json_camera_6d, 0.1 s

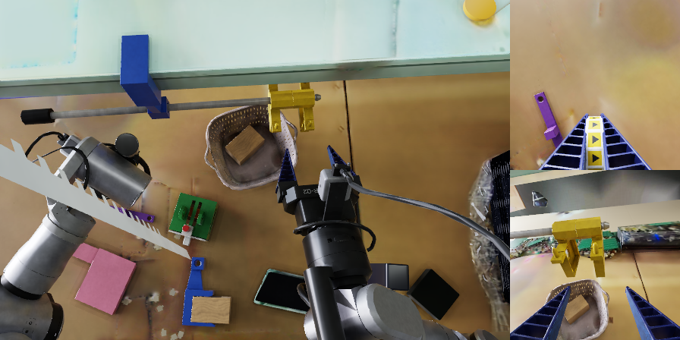R 95 -32 669, -14 -86 49, 99 -8 14, 75. L -310 5 875, -31 -2 95, 54 -83 15, 18. Camera 924, 0 -24 -97
{"right": {"position": [0.095, -0.032, 0.669], "rotation": [0.080, -0.504, -0.860, 0.987, -0.079, 0.138], "gripper": 0.075}, "left": {"position": [-0.310, 0.005, 0.875], "rotation": [-0.786, -0.557, -0.268, 0.536, -0.830, 0.151], "gripper": 0.018}}

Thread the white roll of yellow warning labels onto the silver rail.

{"right": {"position": [0.097, -0.019, 0.679], "rotation": [0.158, -0.526, -0.835, 0.969, -0.077, 0.233], "gripper": 0.080}, "left": {"position": [-0.280, 0.009, 0.864], "rotation": [-0.783, -0.591, -0.193, 0.583, -0.806, 0.105], "gripper": 0.000}}
